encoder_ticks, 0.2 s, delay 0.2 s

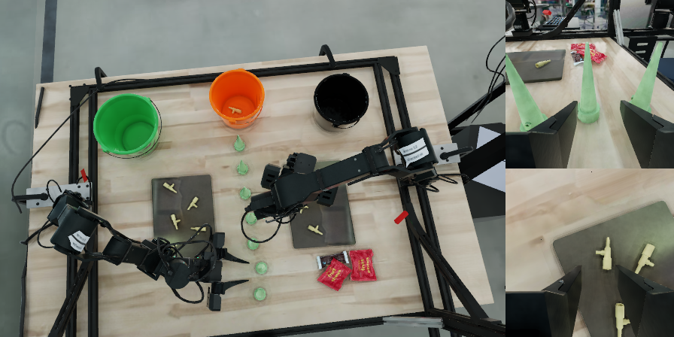R joints 9 117 80 -71 21 125, 17 -148 61, 40 -21 -89, -40 -92 3, 30. L joints -34 124 40 67 -24 -7, -204 28 53, -15 -95 -26, -99 15 0, 38. Camera -194 -6 1035, 25 -2 -97, -11 -99 -1
2150,3374,2957,1246,2289,3465,30,1667,3462,2507,2814,1770,1967,38

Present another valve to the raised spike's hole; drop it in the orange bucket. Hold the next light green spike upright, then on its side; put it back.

2167,3381,2953,1242,2293,3509,30,1677,3456,2496,2822,1787,1973,40
